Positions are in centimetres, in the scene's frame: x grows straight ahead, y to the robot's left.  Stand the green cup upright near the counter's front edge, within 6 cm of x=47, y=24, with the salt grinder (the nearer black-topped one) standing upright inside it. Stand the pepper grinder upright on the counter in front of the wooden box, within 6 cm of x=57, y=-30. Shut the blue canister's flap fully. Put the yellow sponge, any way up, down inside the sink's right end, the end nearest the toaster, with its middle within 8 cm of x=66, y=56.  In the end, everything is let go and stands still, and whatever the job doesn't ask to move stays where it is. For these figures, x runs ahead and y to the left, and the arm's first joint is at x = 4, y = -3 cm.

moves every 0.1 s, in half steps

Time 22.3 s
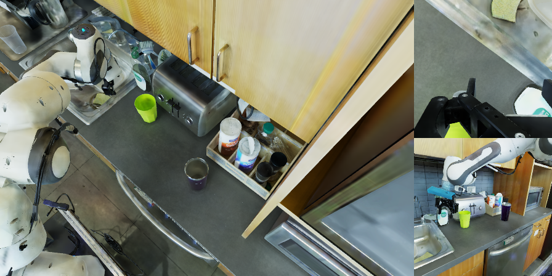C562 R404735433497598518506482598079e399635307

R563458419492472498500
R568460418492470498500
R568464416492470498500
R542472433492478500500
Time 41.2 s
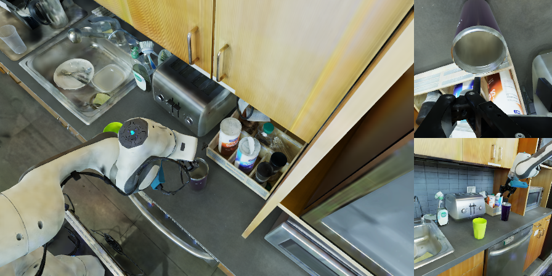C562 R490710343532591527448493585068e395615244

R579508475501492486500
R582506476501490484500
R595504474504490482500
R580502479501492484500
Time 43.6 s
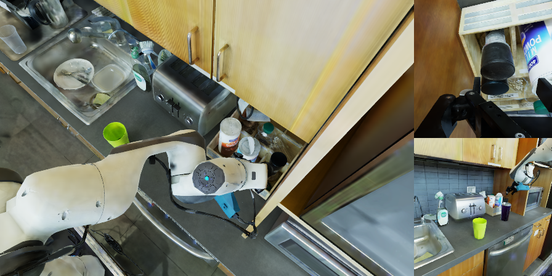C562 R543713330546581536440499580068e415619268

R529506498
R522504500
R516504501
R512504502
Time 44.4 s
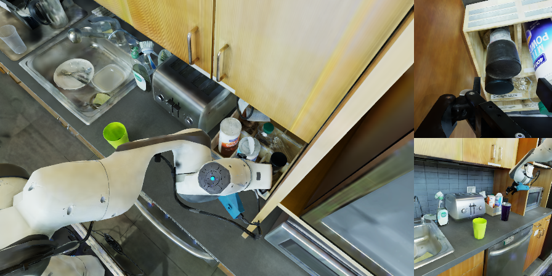C562 R545713330546581535440499580068e417619270

R506502501
hold
hold
hold
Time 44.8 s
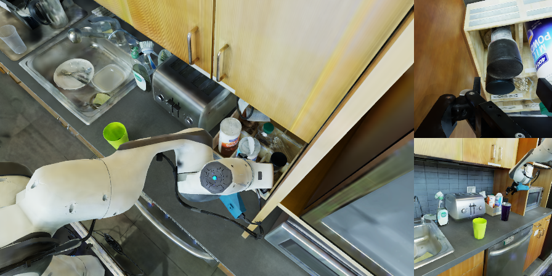C562 R546714330546582535440500580068e417620271

hold
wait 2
R503508505
R508518512502498500500
R517532518
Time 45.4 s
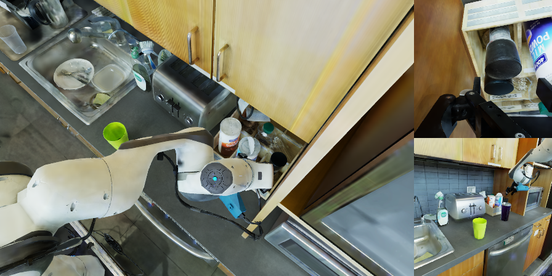C562 R546715331545581536439499579068e418620272

R524544523500496498500
R530550524
R532550523
R530536514
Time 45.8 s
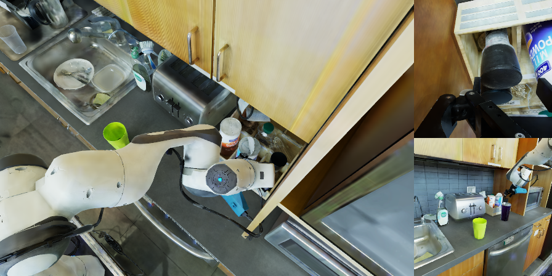C562 R548721335544581538438498578068e421623277

R528528512
R527520510
R523516507
R521516506
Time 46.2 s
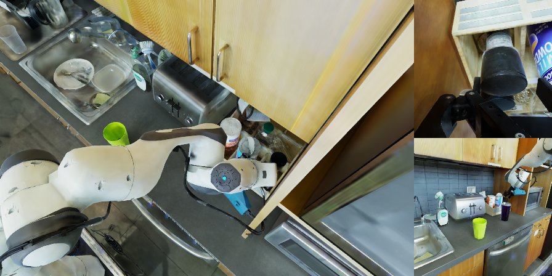C562 R551725336544582538437498578068e424626281

R518510504
R516510503
R516510503
R518512504
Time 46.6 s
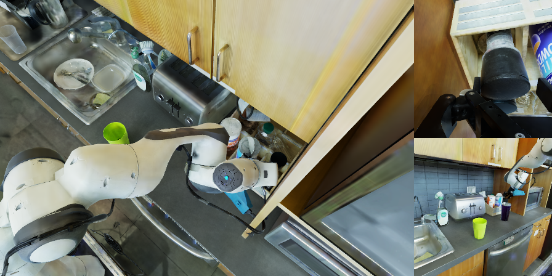C562 R552727337544582538437498578068e426627282

R516510501
R515506499
R511502498
R509498498
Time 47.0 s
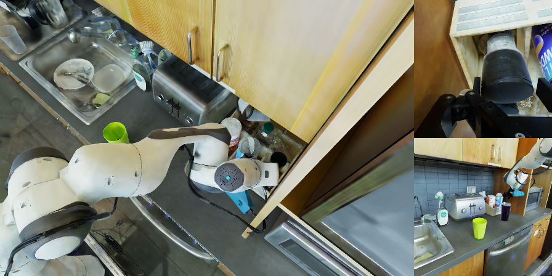C562 R553729338544582538437498578068e427628283

R509496498
R507496497
R505498497
hold
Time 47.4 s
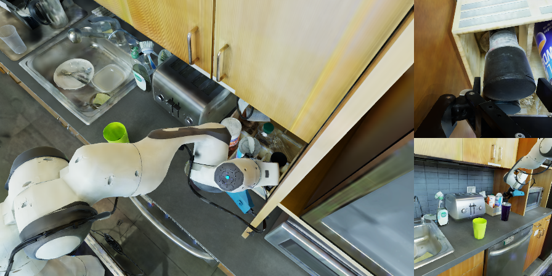C562 R554728338545581537438499578068e427628283

hold
hold
hold
R498500500500500502460
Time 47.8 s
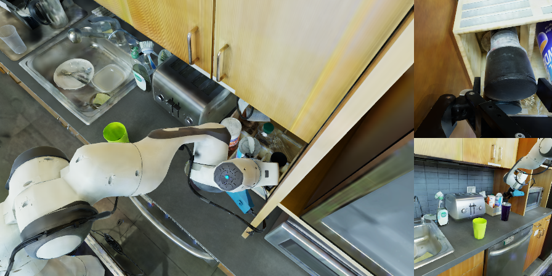C562 R554728338546581537438499578067e427628284

R498500500500500502460
R498500500500500502460
R498500500500500502460
R498500500500500502460
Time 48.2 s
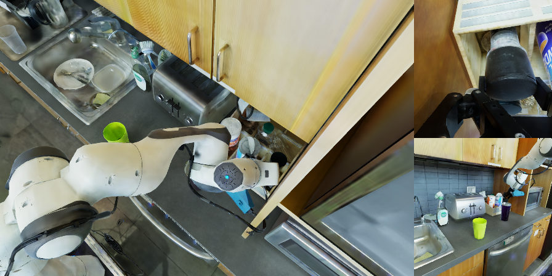C562 R554728338546581537438499578058e427628284

R498500500500500502460
hold
hold
hold
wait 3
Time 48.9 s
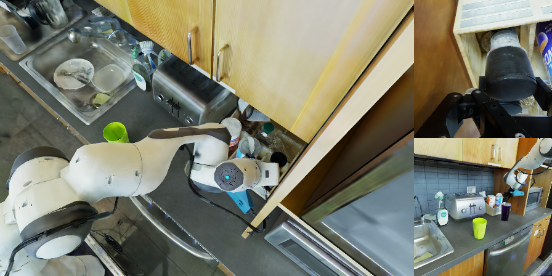C562 R554728338545581537438499579058e427628284

hold
hold
hold
R498486502
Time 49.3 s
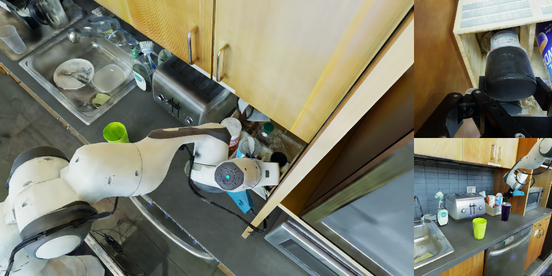C562 R554728338545581537438499579058e427628284

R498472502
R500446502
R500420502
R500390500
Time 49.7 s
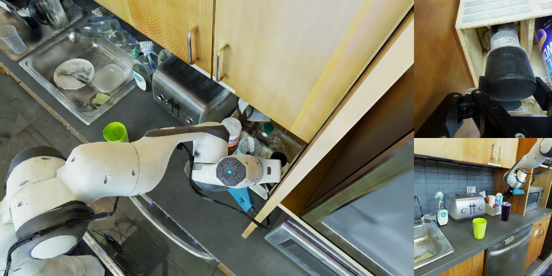C562 R554724337545583534438500579058e425627283

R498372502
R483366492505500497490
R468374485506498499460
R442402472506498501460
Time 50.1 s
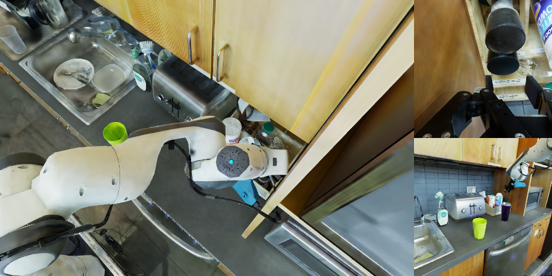C562 R555706336546582534439502579040e420623277

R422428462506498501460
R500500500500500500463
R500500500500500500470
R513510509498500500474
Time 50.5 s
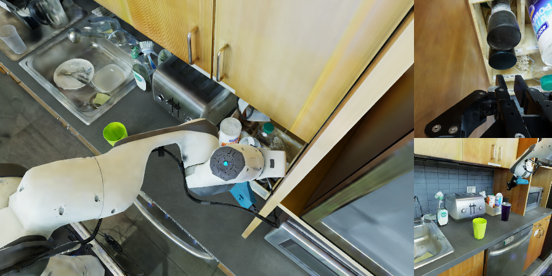C562 R551701333546582534440501580013e417620270

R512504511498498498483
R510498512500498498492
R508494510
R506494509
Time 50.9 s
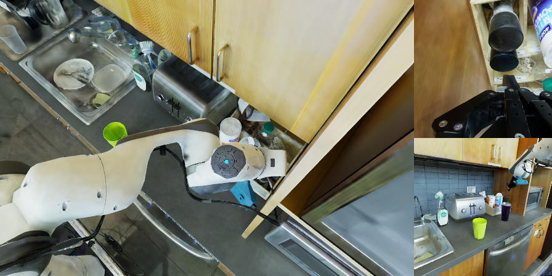C562 R552702333546582533440502580000e417620272

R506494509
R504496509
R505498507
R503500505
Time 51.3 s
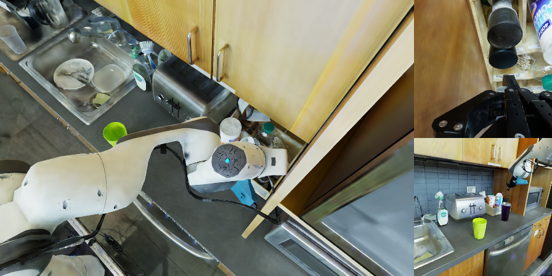C562 R553701334546582534439502580000e418620272

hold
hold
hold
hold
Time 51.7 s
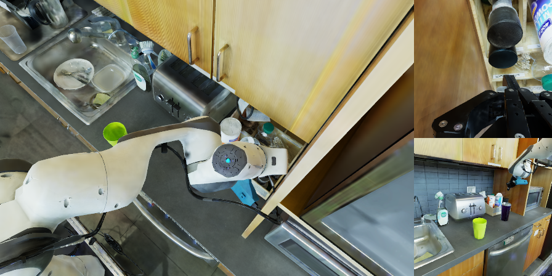C562 R553701334546582534439502579000e418621273

hold
R496512497500502498540
R494524499502502498540
R493544496502504498540
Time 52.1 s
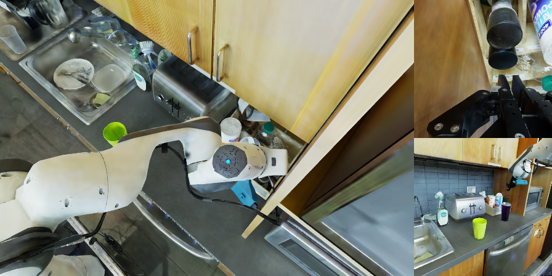C562 R553702334546582534439501579012e418621273

R491560496505504497540
R489572496503504495540
R489578494504506493540
R493576493504506493532
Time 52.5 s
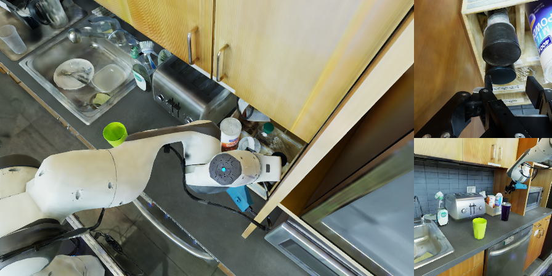C562 R551712335546581536440499580050e419622276

R497570493504506493523
R507562497501504494515
R515550499499504494506
R516534499499504494500
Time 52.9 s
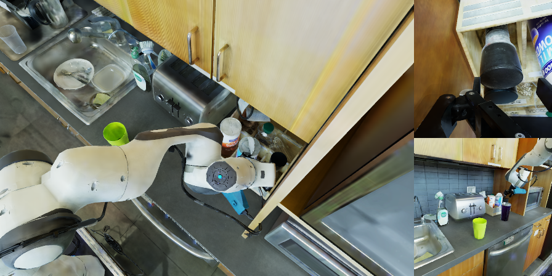C562 R550721335547581536441498581069e422624280

R522524504499504494500
R524518505499502494500
R524516505499502494500
R524514505499502494500
